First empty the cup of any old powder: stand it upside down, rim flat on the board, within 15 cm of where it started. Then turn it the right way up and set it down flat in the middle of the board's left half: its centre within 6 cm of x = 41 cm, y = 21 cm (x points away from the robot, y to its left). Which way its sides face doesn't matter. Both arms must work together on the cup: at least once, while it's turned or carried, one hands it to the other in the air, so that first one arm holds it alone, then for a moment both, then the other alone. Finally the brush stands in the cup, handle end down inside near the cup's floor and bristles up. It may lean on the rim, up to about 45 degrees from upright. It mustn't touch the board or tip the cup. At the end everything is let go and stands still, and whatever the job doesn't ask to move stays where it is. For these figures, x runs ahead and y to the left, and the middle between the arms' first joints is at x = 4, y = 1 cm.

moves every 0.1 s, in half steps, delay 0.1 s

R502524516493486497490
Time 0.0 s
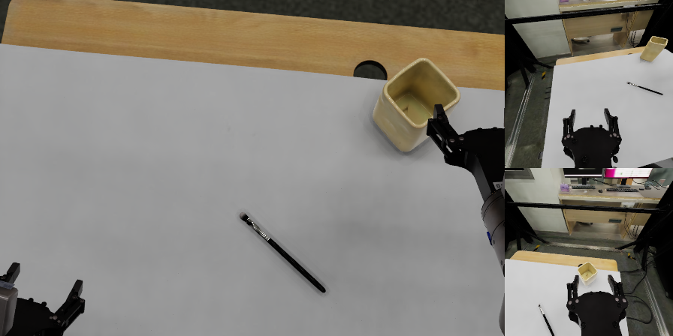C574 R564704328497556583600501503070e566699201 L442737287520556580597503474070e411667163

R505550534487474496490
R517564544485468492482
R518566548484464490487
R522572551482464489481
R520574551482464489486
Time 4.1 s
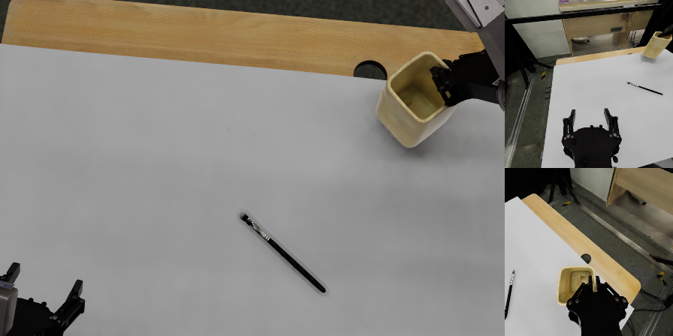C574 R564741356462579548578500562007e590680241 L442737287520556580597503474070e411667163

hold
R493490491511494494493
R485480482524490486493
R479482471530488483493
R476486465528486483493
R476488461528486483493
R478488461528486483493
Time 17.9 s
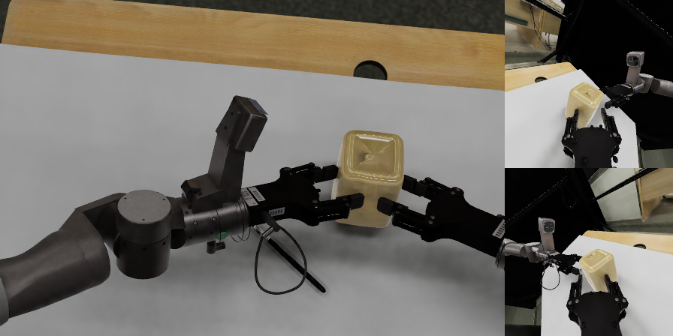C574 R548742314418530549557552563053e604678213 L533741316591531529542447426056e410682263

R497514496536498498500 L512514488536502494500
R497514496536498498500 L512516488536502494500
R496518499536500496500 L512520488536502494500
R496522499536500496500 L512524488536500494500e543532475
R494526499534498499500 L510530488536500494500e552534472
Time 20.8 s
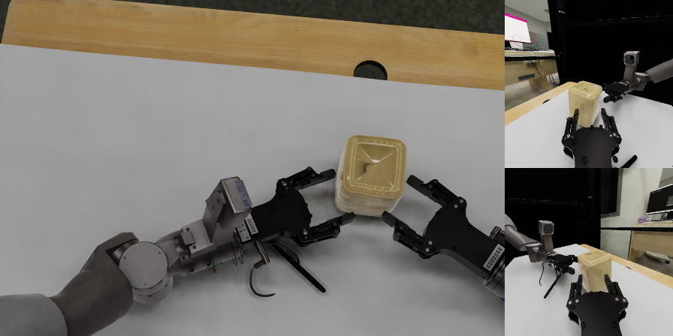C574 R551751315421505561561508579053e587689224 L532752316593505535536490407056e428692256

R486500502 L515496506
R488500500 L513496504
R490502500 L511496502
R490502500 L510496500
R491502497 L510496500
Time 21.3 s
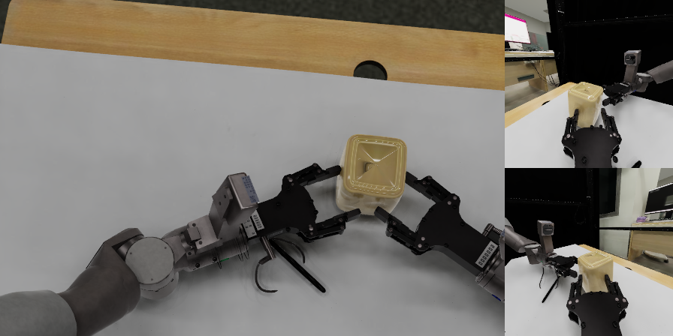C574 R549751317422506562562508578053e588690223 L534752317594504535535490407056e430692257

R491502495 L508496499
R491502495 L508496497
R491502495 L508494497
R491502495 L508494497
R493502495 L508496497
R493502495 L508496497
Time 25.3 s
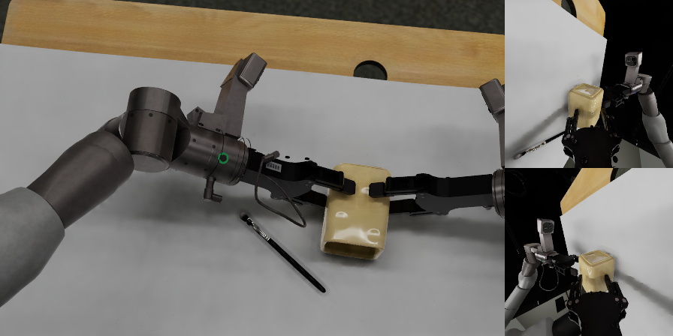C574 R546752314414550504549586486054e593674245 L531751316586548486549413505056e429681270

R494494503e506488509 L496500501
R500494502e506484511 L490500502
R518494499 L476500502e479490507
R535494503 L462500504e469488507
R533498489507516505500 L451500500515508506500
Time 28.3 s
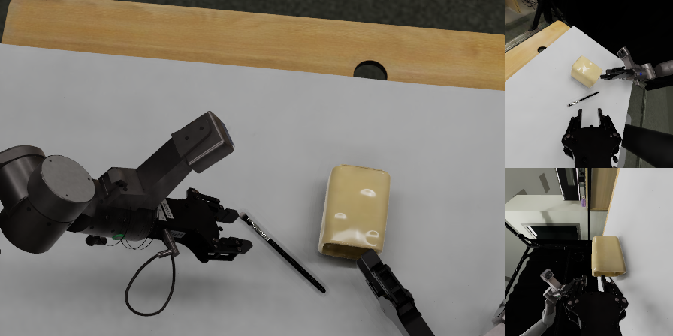C574 R539748295446500584500600500035e594685192 L499737300570571502536467413038e386663261

R509502505 L493502507
R511502504 L493502505
R509502503 L496502503
R504502501
hold
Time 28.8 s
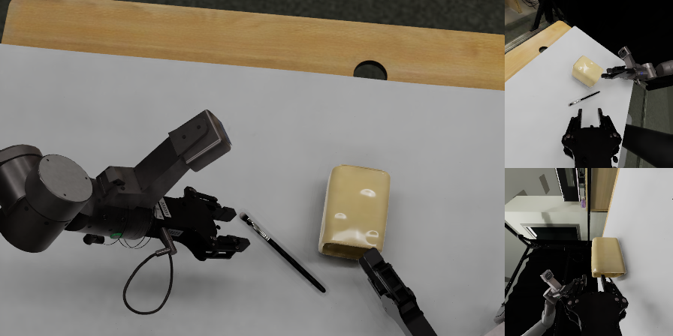C574 R540748296447500585501600500035e594685192 L499737301570571503537467413038e386662261

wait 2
R488502516500506500500 L487494494513506504500
R477502534500514500500 L476490488527514506500
R469498537500510502500 L473486482531520505500
R473494535 L473486480532520507500
R481494531 L473486480532518507500
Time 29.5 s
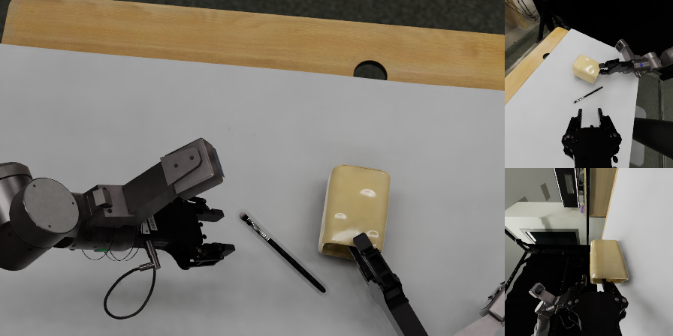C574 R537749301452501588501600499035e590688193 L494736299568573510529487405038e381659258

R484498525 L472486478529518506500
R488498512502498502487 L470486478529518506500
R492498503500498502487 L471486480532518507500
R496500499500500500480 L473486480532518507500
R496498499500500500487 L473486480529518506500
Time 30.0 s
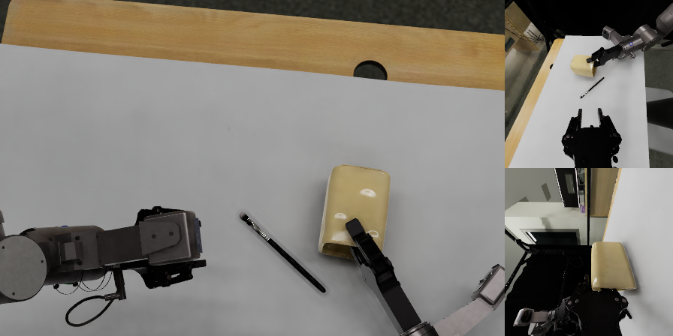C574 R535749305452501588501600500021e588690195 L486732295565573521512517402038e374652251

R496498499500500502481 L473488480529518506500
R496498499500500502487 L471488480532518507500
R492482501494498501493 L470488478530518507500
R486466502490498502493 L470490476530516507500
R476450504482498503493 L483496484517508503500
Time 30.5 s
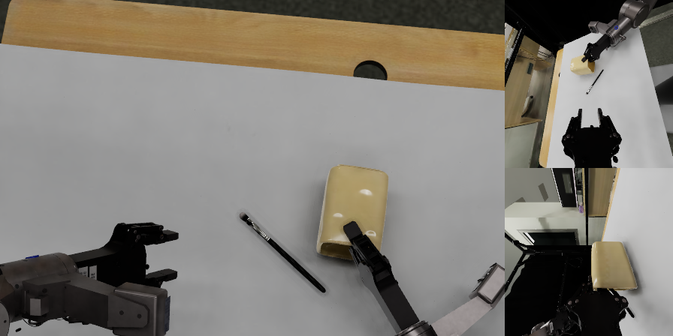C574 R533748305452504588501600496007e590689194 L479728292566569532494546412038e369645244

R467442509475500506493 L496502488
R453440511473498506493e515484481
R445446511473498506493e502494489
R439454512473498508493
R435464512473498508493
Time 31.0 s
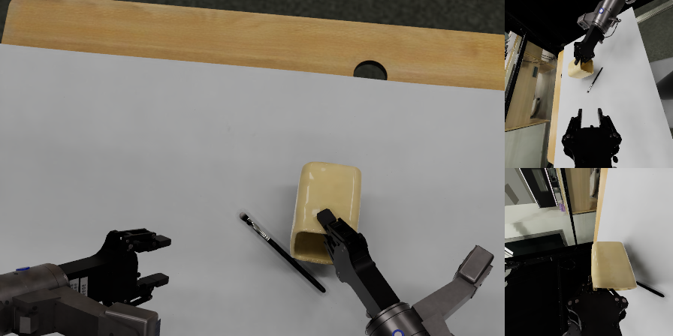C574 R523739307451527583498595468007e594685191 L477728290566568533492550414038e368644242

R432466517473498506493
R428466517471498507493
R428468519473498508493
R428470519473498508493e445538535
R432476519473500508493e437538538 L505506503
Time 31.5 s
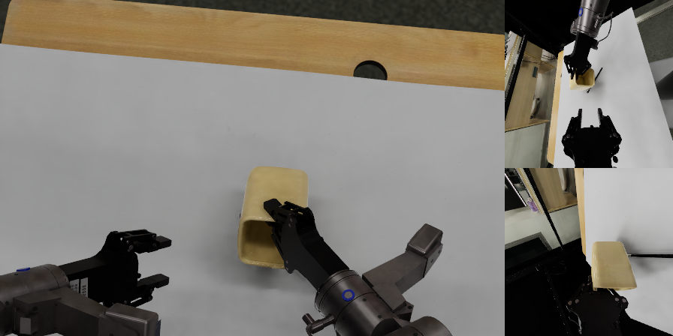C574 R507736308448549570495580441007e588690198 L478728290566568533492550414038e368644242

R439474522477502508493 L509510505
R458480519485500504493 L507510505
R466484515486498504493 L507510505
R470492513483500505493e455516525 L507510505
R470490513485500504493e451518520 L507510505
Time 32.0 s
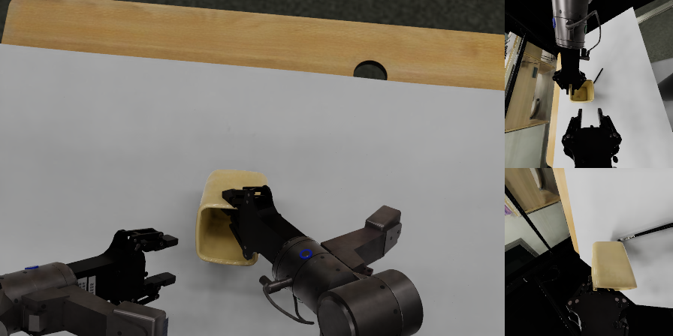C574 R495734310446561558493566425007e577696207 L480730291566568533491550414038e369646244

R478488514491500506493 L503508504
R484490513492500503493 L503508504e502512498
R485492510490500502493 L503508504
R483490511488500504493e466508517 L505506503
R483492509488500504493e462508514 L505506503
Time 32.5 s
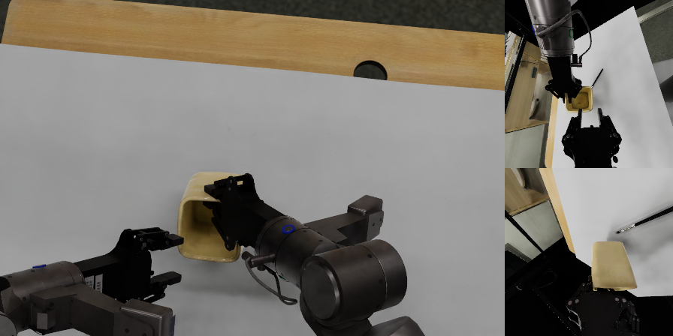C574 R490734312444566550493556418007e570699212 L481732291566568533492550414038e370648244

R483492511490502504493 L505506503
R487492510492500503493 L501506504
R493492509 L501504504
R499494506
R499494504
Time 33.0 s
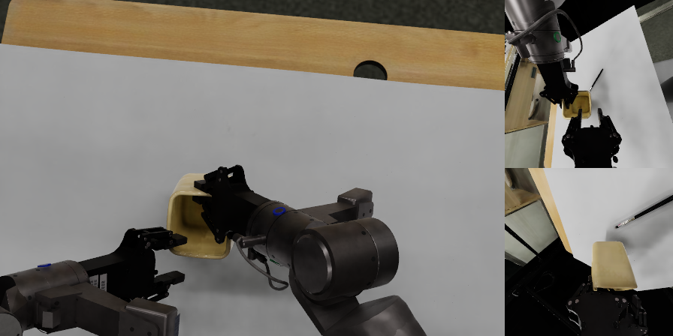C574 R487733313443569545492550414007e564700215 L482733292566568532492550414038e371649245

R498494502
R498494502
R498496502
R498496502
R500496502
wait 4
L513512506
L522524513
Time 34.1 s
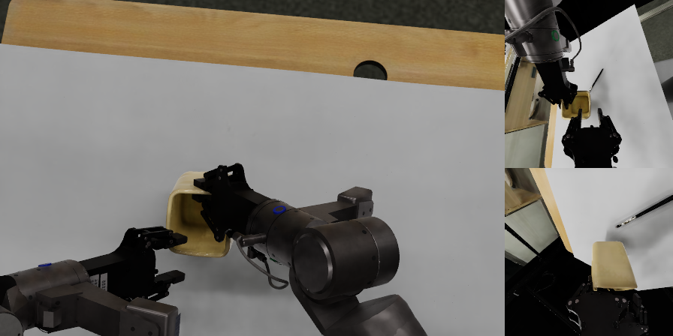C574 R487733313443568545492550414007e564700216 L482733292566568533492550414038e371650246

L524524512
L515516508
L513514504
L513514504
L513512504
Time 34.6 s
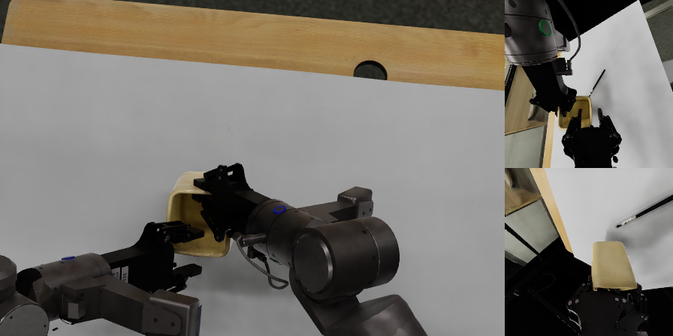C574 R487733313443568545492550414007e564700216 L487738295566568533492550414038e375655250

L511510502
L509510503
L509512505
L509512505
L504508501500502500462
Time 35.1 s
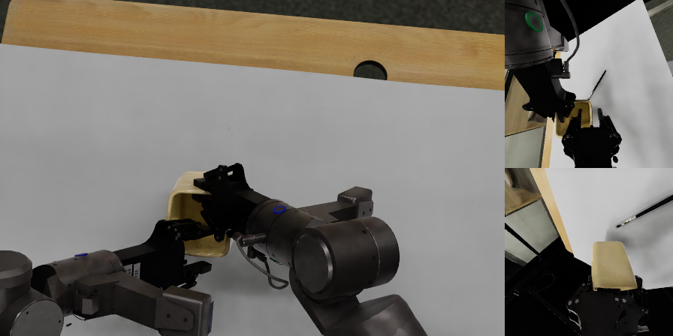C574 R487733313443568545492550414007e564700216 L490741296566568533491550414038e377658252

L502502498500502500462
L502500498500500500476
L500500500500500500494
L500500500500500500494
L500498500500500500494
L500500500
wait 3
R500502500500502500514
R500502500500502500508
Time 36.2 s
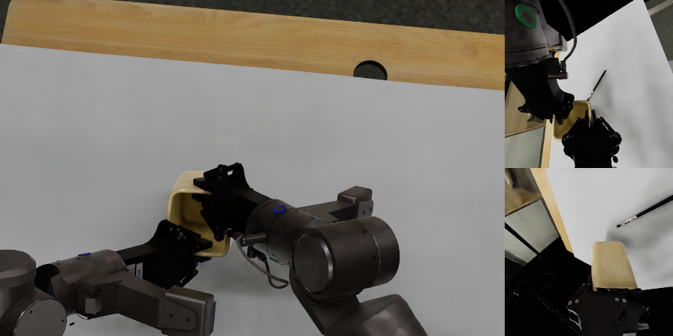C574 R487732313443568545491550414008e564700216 L490741296566568533491550414007e378659252

R500500500500500500505
L502496502
L502496502
hold
R500502498500500500514
R500502498500500500514
